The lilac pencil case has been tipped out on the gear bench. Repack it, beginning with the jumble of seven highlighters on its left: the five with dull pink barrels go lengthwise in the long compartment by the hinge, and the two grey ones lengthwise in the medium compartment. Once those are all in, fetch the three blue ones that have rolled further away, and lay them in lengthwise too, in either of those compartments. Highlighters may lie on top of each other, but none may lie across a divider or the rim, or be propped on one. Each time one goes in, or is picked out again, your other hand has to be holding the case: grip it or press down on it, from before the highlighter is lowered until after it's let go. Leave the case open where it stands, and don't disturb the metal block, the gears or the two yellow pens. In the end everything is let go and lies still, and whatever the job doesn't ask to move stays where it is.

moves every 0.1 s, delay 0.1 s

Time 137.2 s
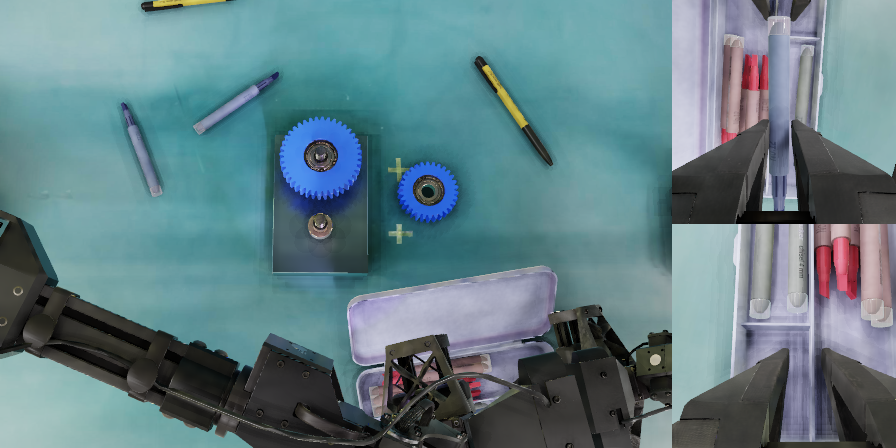C578 R554699247433573486480500598016 L535673239541591507520498402010

R501503503 L498543495502504503491
R501503503 L497541499502503503491
R501503503 L496539499502502503491
R501503503 L495539500502501503491
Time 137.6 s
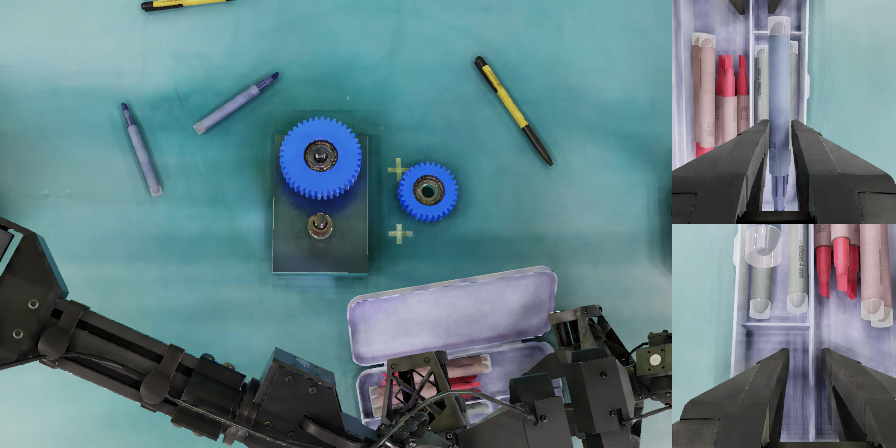C578 R554699247433573486480500598016 L536682238542591506517499401010

R501504503 L495535500502501503491
R501503503 L495531501501501503491
R501503503 L495526501501501503491
R501503503 L495524500501500503491
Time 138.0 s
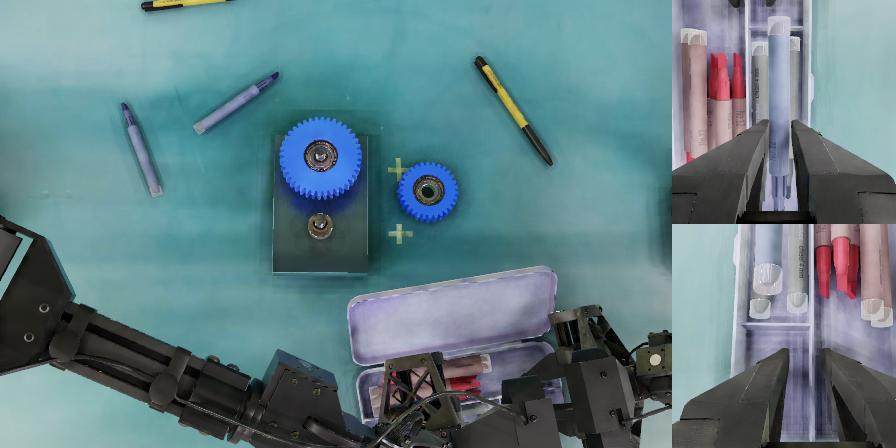C578 R554699247433573486480500598016 L536687238542591506516499401010

R501503503 L495525500501500503491
R501503503 L494526501502500504491
R501503503 L494527501502500504491
R501503503 L494526501502500503491
